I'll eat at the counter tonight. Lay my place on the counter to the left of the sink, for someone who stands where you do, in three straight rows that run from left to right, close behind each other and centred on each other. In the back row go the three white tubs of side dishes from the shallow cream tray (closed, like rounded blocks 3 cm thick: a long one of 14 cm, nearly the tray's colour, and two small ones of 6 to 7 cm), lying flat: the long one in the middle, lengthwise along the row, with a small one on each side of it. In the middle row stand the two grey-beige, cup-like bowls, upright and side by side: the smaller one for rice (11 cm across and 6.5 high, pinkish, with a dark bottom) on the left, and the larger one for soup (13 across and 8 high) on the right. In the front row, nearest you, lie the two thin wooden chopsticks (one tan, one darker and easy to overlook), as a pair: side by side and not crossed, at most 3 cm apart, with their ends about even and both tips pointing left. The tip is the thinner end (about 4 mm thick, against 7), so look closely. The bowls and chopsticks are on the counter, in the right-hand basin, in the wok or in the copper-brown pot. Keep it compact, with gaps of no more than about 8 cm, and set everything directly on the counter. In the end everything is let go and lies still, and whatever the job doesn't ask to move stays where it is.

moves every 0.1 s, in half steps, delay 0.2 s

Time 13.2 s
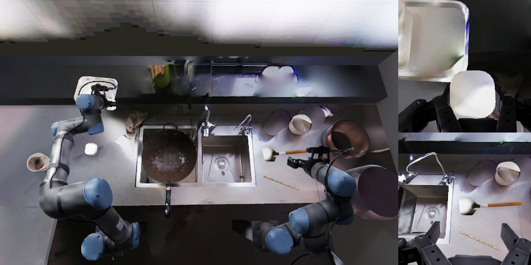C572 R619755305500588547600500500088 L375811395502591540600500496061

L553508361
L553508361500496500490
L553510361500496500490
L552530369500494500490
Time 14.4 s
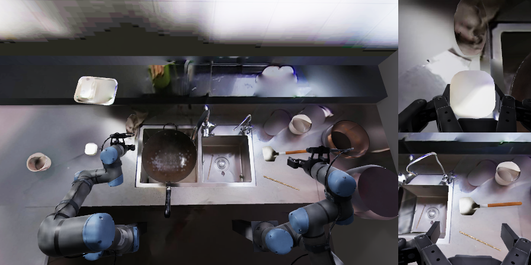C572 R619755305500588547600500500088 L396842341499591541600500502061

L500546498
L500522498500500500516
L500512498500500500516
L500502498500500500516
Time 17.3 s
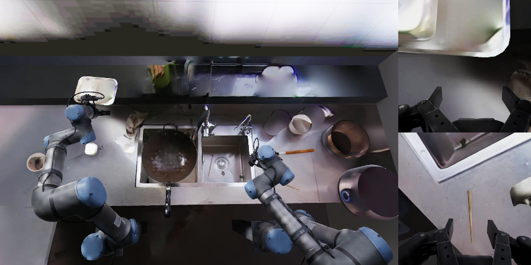C572 R607827298534592484543500590053 L355820392500591540600500498088

L419448609500502500500
L420450606
L435460584
L451470564500502500500
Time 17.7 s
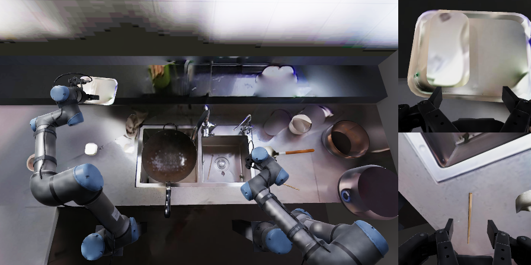C572 R607831298539591484537501593053 L341811411501591540600500497087

L476486530
L490494514
hold
hold
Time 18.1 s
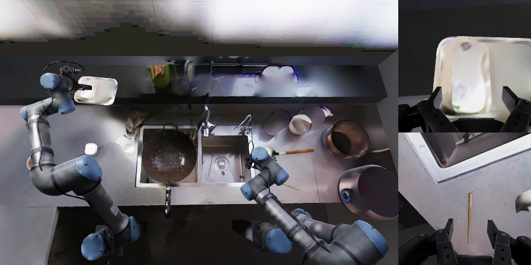C572 R607830298539591484538501593053 L333806422502592540600500496087

hold
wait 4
R512526498 L502522512
R523552495502498500500 L503546524502498500500
R537578489 L503570534
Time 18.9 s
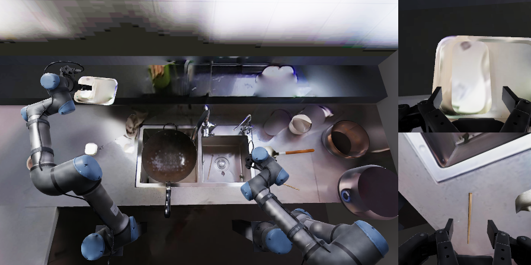C572 R607831298539591484538500593053 L333806422502591540600500496087

R538582486 L501576534
R538582484 L502564526
R536580485 L501546518
R527560488 L501522508498500500460
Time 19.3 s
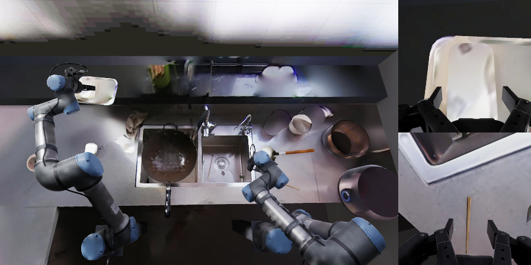C572 R612843297539591485537499593053 L333817427501591541600500497087

R521544491 L499512504498500500460
R509520495498500498460 L500504502498500500460
R505510495498500498460 L500506500500500500460
R502502498500500498460 L500480500500500500460
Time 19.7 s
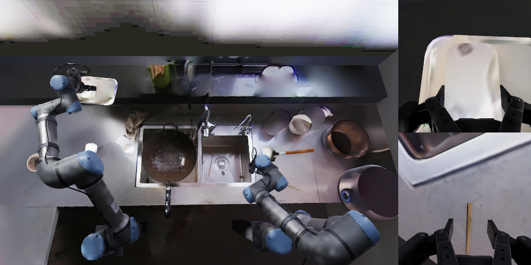C572 R617853295539591485537500593052 L333820429501591541600500497075

R500502498500500500467 L500454500500500500460
R502502500500500500483 L500432500
R500500498500500500492 L498422502
R502500500500500500495 L500448500
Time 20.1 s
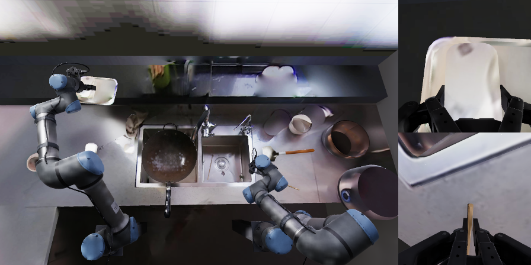C572 R617854295539591485537500593007 L333817429501592540600500497075

R500500500500500500495 L500472500
R502474500500500500495 L500492500
R498448500 L498494500
R498428500 L500494500
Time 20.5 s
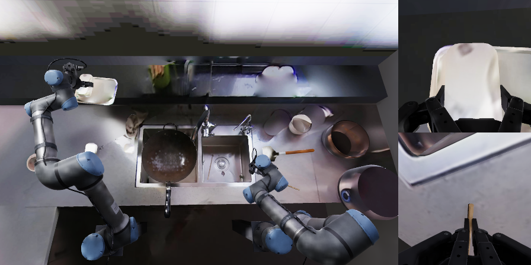C572 R617854294539591484537500593006 L333809429501591540600500497075

R498432500 L500494500
R500458500 L500496500
R500480502
hold
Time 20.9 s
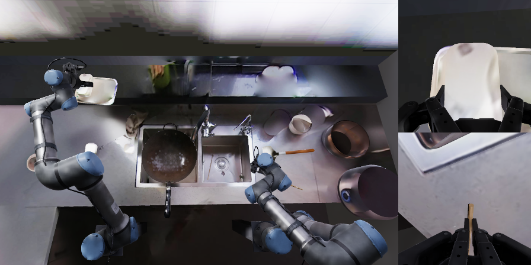C572 R617843294539591485537500593006 L333809429501591541600500497075

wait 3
L508502475500512498490
L519504449500524500490
L535506408500546500490
L542506387500556500490
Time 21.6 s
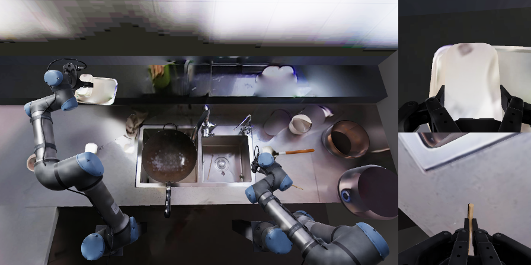C572 R617841294539591485537500593006 L334809427503591541600500493075

R490474499500502500495 L548508370500564500490
R482448499500506500495 L548508370500564500490
R433448496500522500495 L550510368500564500490
R392470493500538500495 L550510368500564500490
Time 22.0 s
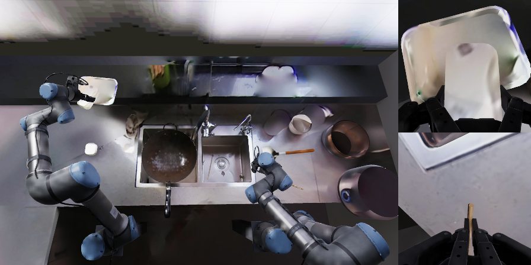C572 R617839294539591484537500593006 L342810406516591537591500460075

R355492491500548500495 L549510366500564500490
R353496491500550500495 L549510366500566500490
R353500491500550500495 L547508366500566500490
R353498491500550500495 L548510368500566500490
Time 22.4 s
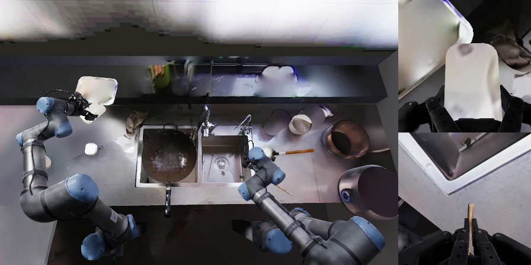C572 R598833293535591476557500582005 L351812382529591528568500427075

R353500491500550500495 L548512368500564500490
R353498491498550500495 L550516368500564498490
R353500491498550500495 L543540379500558498490
R351498491500550500495 L539566389500554500490
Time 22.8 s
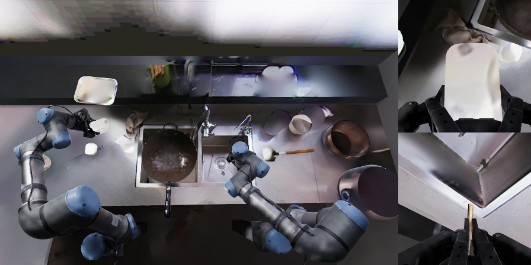C572 R571833292526591467580500560005 L360814358538591513533500406075

R351500491500550500495 L526606426500536500490
R353500491500550500495 L516624455500522500490
R353500491500550500495 L506636487500506500490
R353498491500550500495 L503636493
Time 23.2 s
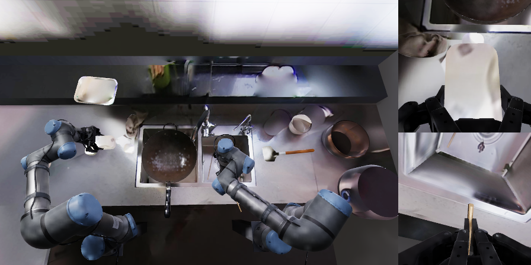C572 R545833291514591460595500532005 L367827341540591502504500400075

R351498491500550500495 L502608500
R351500491498550500495 L502582498
R351500491500550500495 L500550498
R353500493500550500495 L500540498
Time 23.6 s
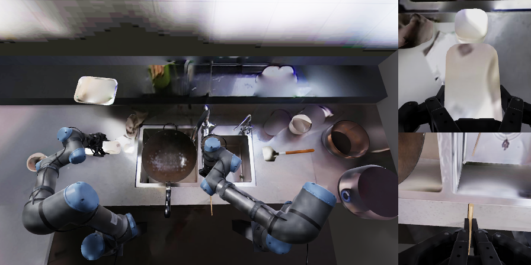C572 R518832289501591458600500502005 L367848340540592502502501400075

R353498493500550500495 L500522498498500498514
R353500493498550500495 L500512498498500498513
R353500491498550500495 L500504498500500498513
R353500491500550500495 L500504500500500500509
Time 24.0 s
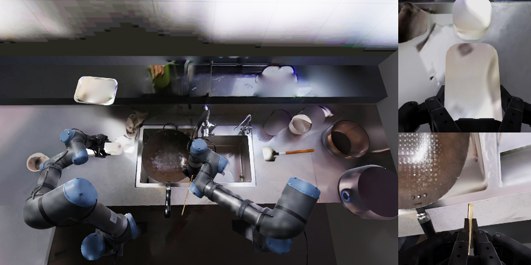C572 R492832288487591460596500470005 L367854339540591501502500400077

R353498491500550498495 L490478499
R353500493500550498495 L482452499
R353500493500550500495 L460418492
R353502493500550500495 L445406486502500502500
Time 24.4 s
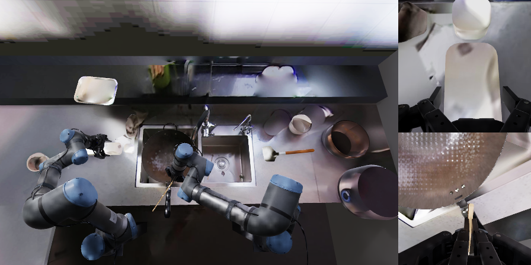C572 R465831287476591466582500442005 L366852339541591501502500400088

R353500491500550500495 L411428468505500505500
R353500493498550500495 L387460460505500507500
R353500493500550500495 L370484450505500507460
R353502493500550500495 L370486450505500507460
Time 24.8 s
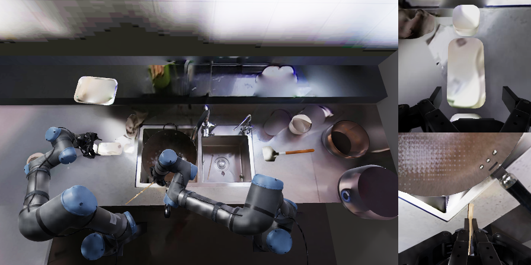C572 R439831286466591475560500420005 L355839336539592502502501400088

R353502491500550498495 L370484450505500507460
R355502493500550500495 L370484450505500507469
R357516492500548500495 L368484450505500507486
R362530494500548500495 L367484448505500509493
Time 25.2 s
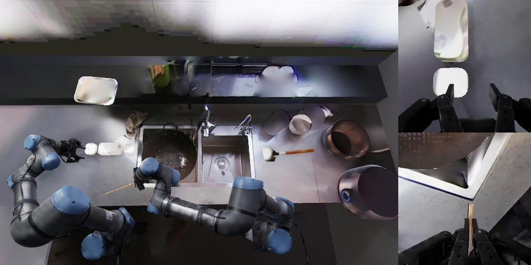C572 R412831285460591487532500405005 L332836327535594505502504400051

R394572493498536500495 L370484450505498509500
R426604494498526500495 L371486448505498507500
R469608496500510498495 L370486450505498507500
R486584498 L367486448505500507500
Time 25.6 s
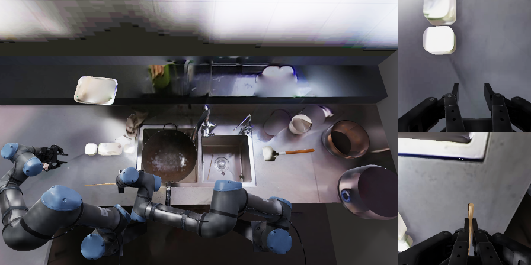C572 R390838284458591498506500400005 L308833318529595508502508400040

R500554498 L370486450505500507500
R500542498 L369488448505500507500
R502524498500500500514 L373488450505500507500
R502514498500500500508 L376488451505500507500
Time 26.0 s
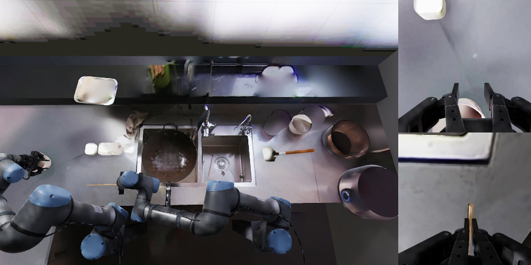C572 R387852284458591499502500400005 L285830309525596512502511401040

R502506498500500500508 L402490462505500503500
L425494470503500504500
L465498485
L485500494
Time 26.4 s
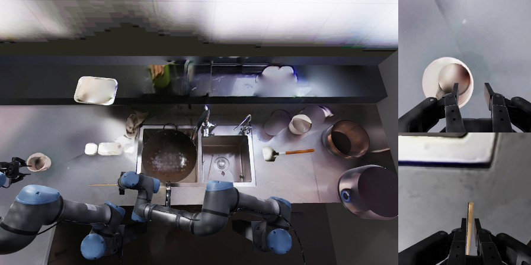C572 R387854284458591499502500400013 L264828301521597514502514401040

hold
hold
R512478500 L509528507
R526454500 L516556512
R562424507499504496507 L523582517
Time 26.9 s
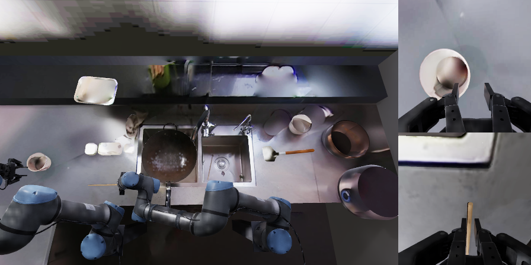C572 R387854284458591499502500400013 L261828300520597515502515401040

R589410513499506494507 L520584515
R616416518501508490527 L518568512
R622426517501506490520 L513550508
R630448518503508490518 L507524503500500498460
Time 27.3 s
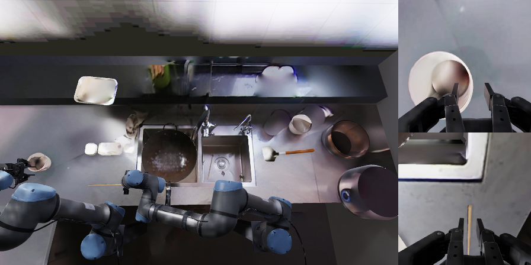C572 R399842285461592500500500400021 L264841302520597515502515401040

R634458517501508492505 L504512501500500498460
R640472516503508492500 L502502500500500498460
R638474518501508492500 L500500500502500500477
R640478518503508490500 L500500500502500500493
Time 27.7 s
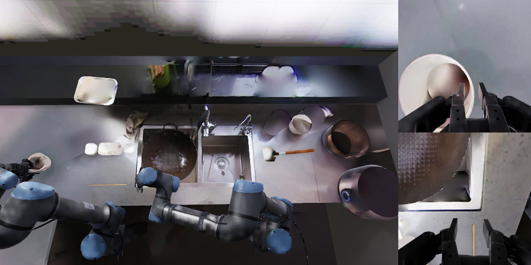C572 R422834288467594502496501400041 L265846303521597515502514401016

R640478518501508492500 L500500500500500500493
R640478516503506490500 L500474500500500500493
R640478516501506492500 L500448500
R640478516503508490500 L500428500
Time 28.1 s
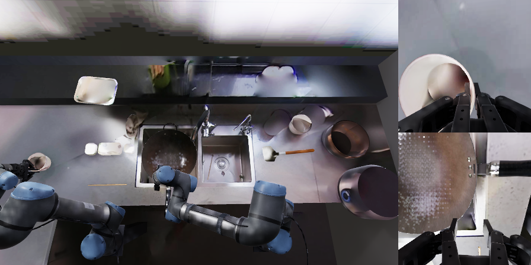C572 R448831291473596504491502400041 L265845303521597515502515401007

R642480516501508492500 L498428500
R640480516501508490500 L498454500
R640480516501506492500 L498478500
R636480515501508490500
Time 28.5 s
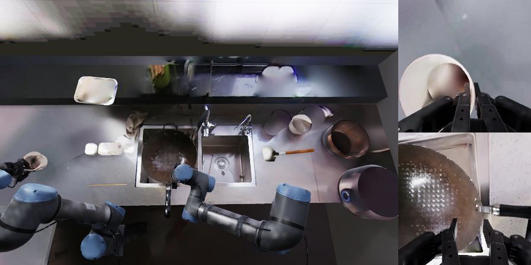C572 R473828293480598506487504401041 L266835303521597515502515401007

R634480515501508492500
R607484511501506492500
R582488508501504496500
R539492504
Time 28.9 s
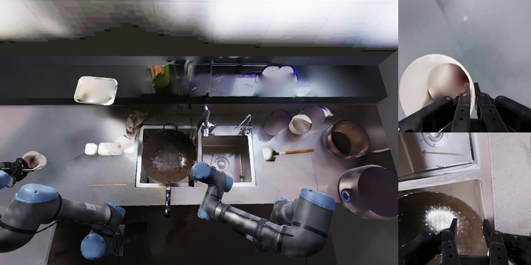C572 R500824296486599507482505402041 L266833303521597515502515401007

R517494504
hold
hold
hold
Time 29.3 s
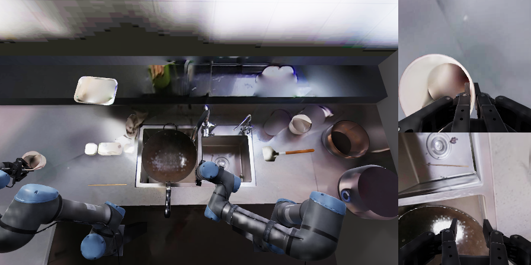C572 R505824296487599508481505402041 L266833303521597515502515401007

L528500498
L556500496
L602500491
L624500490
L644500487
L642500488
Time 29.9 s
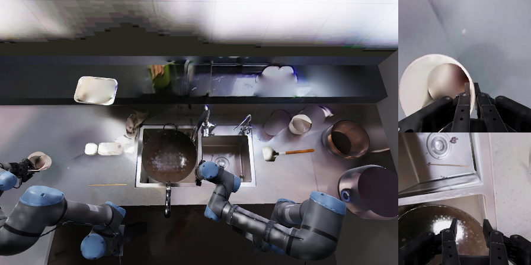C572 R504824296487599508481505402041 L277833302521597515502515401007

L643500485
L644500487
L644500487
L644500487
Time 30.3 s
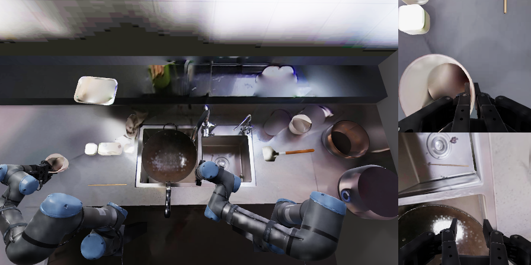C572 R504823297487599508481505402041 L303833299521597515502515401007

L643500485
L644500487
L638510488
L634522489
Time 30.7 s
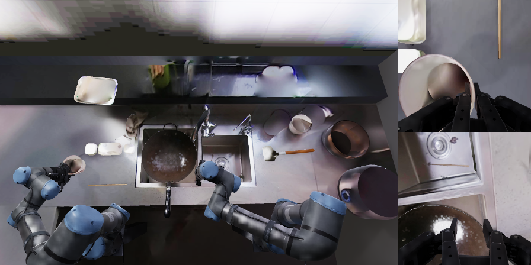C572 R504823297487599508481505402041 L329833296521597515502515401007

L586546492
L542562496
L506556499
L504542499
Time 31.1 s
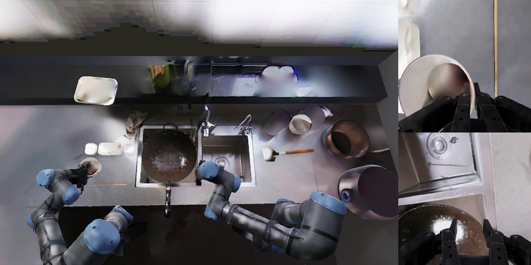C572 R504823297487599508481505402041 L349840295520597516502516401007

L502518500498500500519
L502510500498500500519
L502500500498500500519
L500500500500500500509
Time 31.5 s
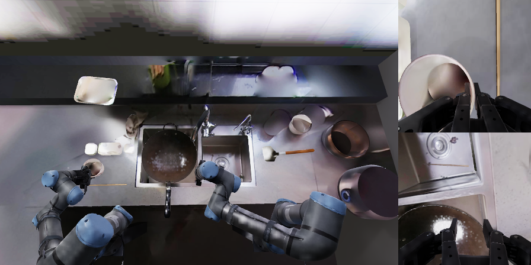C572 R504823297487599508481505402041 L349845295520597515502515401012

hold
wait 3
R528502512500502498500 L495472497
R554502525499502496500 L491444491
R597502543499506494500 L529420494496490499500
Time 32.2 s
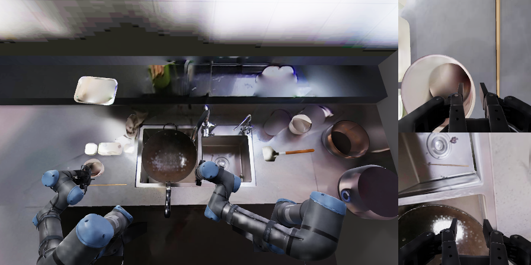C572 R505823297487599508481505402041 L349845294520597515502515401026

R619502552501506492500 L574422495492482499500
R636502559501510490500 L624444502490474499500
R636502559501508490500 L634464507492472499500
R636502559499510492500 L647490507494470499512
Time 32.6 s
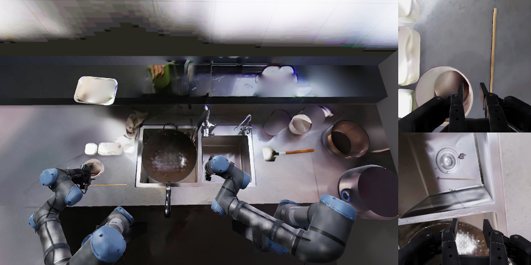C572 R521823304491599508478506403041 L357832293520597513509512401026

R638502557499508492500 L647496509496470499512
R636502557499508490500 L647504507498472498511
R636504557501508490500 L647504509498470498500
R636502559501508490500 L647506507498470498500
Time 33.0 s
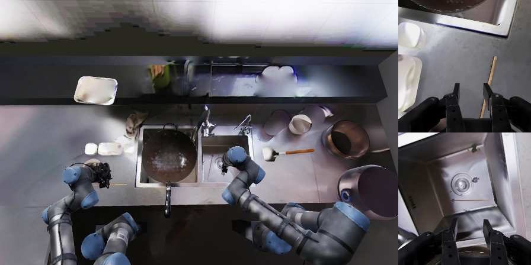C572 R546824315497600508473507404041 L383830295518597513527508404038

R636504561499508492500 L647508507498470498500
R636504559499508490500 L647508507498472498500
R636504559499508492500 L647508507498472498500
R636502559499508490500 L647506509498470498500
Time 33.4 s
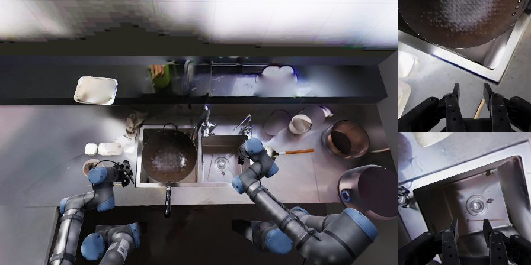C572 R573824327504600508468509406041 L412831296517597515546506412038

R636502561499508492500 L645506507500470498500
R634502559499510490500 L647506509500470498500
R636504557499510490500 L647506507500472498500
R634504559497508490500 L647506509497470496500
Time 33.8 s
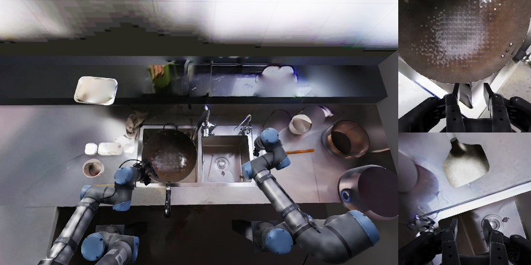C572 R595824337509599507464510407041 L435832298515597517560505420038

R636504559497508492500 L647506509499470496500
R634504559499508492500 L647506509500470498500
R636504559499510490500 L647506507500472498500
R636504559499508490500 L647506507500470498500
